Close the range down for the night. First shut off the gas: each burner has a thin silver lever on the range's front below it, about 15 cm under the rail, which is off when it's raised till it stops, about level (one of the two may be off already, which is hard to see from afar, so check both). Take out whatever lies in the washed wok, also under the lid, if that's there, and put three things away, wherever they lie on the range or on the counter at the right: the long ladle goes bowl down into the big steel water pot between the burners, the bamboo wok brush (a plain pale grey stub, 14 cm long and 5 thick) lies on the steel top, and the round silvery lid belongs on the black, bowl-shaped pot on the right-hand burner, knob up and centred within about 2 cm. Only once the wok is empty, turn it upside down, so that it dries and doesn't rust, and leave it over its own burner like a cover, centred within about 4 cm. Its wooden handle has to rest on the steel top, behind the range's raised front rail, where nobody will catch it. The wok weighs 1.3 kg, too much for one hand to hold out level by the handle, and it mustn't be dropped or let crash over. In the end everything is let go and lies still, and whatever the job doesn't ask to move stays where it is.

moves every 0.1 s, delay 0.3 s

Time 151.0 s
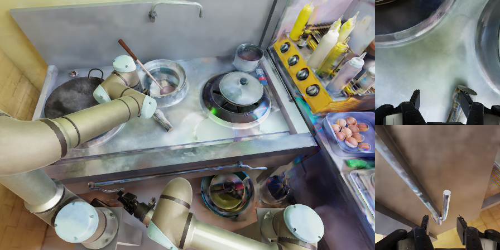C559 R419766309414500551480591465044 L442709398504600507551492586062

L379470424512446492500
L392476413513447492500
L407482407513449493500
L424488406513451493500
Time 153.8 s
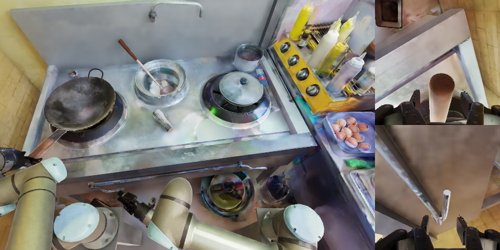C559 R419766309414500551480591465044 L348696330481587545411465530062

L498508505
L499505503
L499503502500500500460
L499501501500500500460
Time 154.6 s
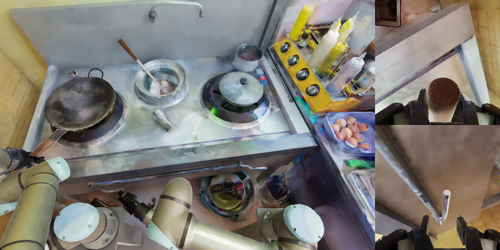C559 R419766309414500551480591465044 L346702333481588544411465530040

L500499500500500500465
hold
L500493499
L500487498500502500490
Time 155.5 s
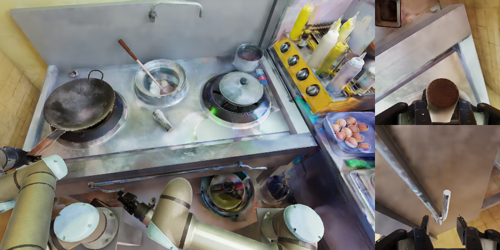C559 R419766309414500551480591465044 L346698332482588544411466532036

L499486497
L500492499
L500497499
hold
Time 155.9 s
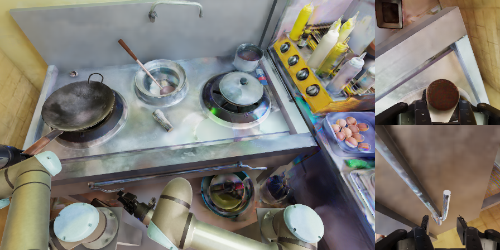C559 R419766309414500551480591465044 L346692331484588544412467534036

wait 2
L499494499500501500490
L500488499
L500482499500502499490
L501482499
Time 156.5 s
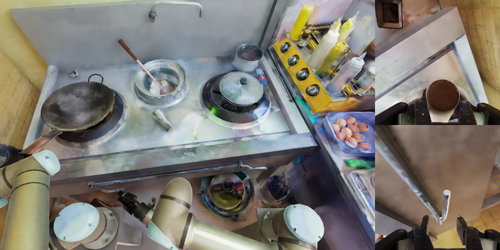C559 R419766309414500551480591465044 L346691331484588544412467534036

L500482498499502499490
L500484498
L500483498499502500490
L500487498
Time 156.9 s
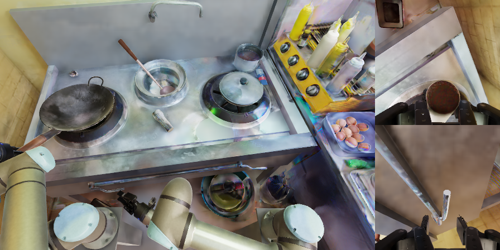C559 R419766309414500551480591465044 L347685330485589544412468535036

L500485498500502499490
L500486499
L500482500
L500483500499501499490
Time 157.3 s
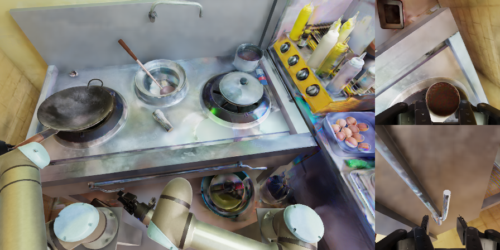C559 R419766309414500551480591465044 L347680330486589544413468537036

L500482500
L501482500499502499490
L501483500
L501485500
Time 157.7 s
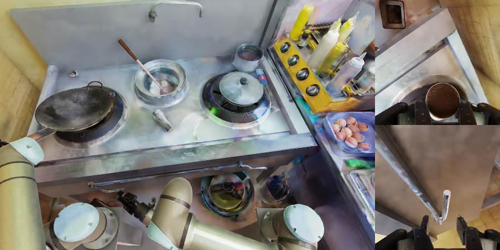C559 R419766309414500551480591465044 L347674330488589543413470539036

L501485501500502499490
L501484501
L501482501
L501483500500501499490
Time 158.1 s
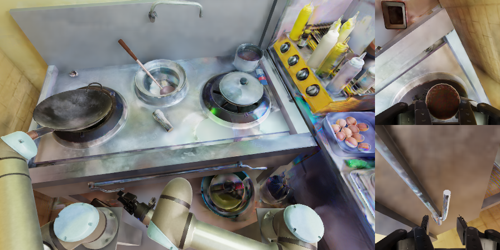C559 R419766309414500551480591465044 L347669329490590542413471540036

L501481501500502499490
L501481501
L501482501499502499490
L501485500
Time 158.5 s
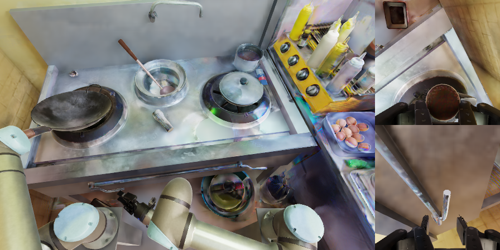C559 R419766309414500551480591465044 L347663329491590542414472542036

L501485501499501499490
L500485500500501499490
L500482500
L500482500500501498490
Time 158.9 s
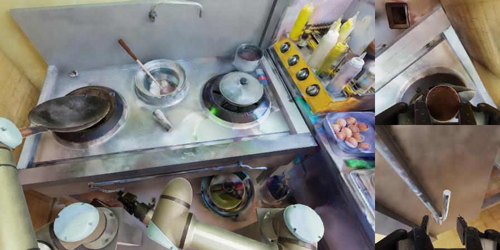C559 R419766309414500551480591465044 L348657330493591542414474544036

L501482500
L501482500499501498490
L501482500
L500484501
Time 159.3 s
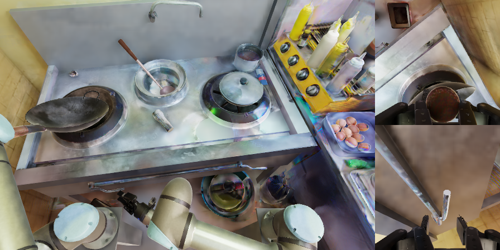C559 R419766309414500551480591465044 L348652330495591541414475545036

L500485500500501499490
L500484500
L501482500499502499490
L501482501
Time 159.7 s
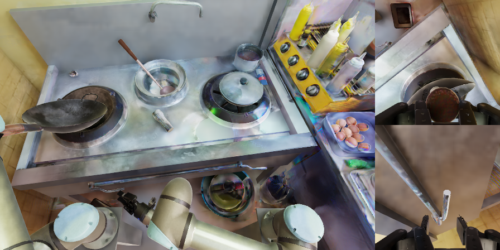C559 R419766309414500551480591465044 L348646330497591540414477546036

L501482501499502499490
L501482500
L501482500500501498490
L501485500
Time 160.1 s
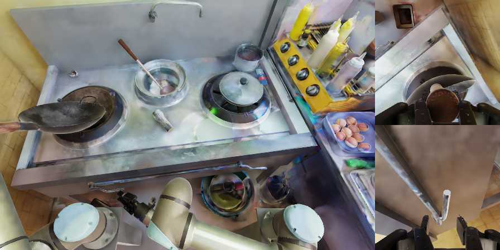C559 R419766309414500551480591465044 L349641330499592539415479548036

L500485500499501499490
L501485500498501500490
L500482500497501500490
L501482501
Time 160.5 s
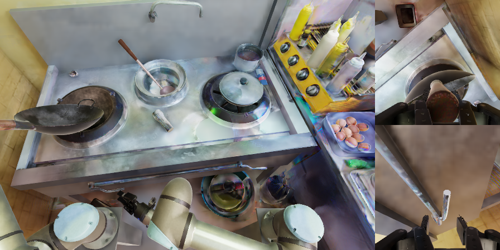C559 R419766309414500551480591465044 L349635330501592539415480549036

L501482501498500499490
L501482501498500499490
L501482500497501499490
L501485500
